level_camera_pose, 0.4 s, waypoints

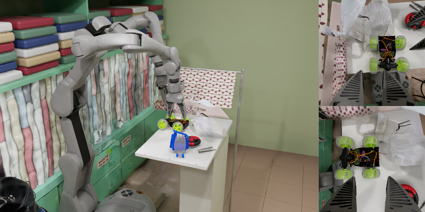R 107 728 1806, 10 98 18, 88 0 -47, 87. L 56 700 1990, 23 96 -12, -46 0 -89, 57. Camera 839, 0 34 94, 100 0 0
R527682702510598518588500453087 L514675747523596488454500411057

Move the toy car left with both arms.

R526682701509598518588500453088 L514675747523597488454500411058
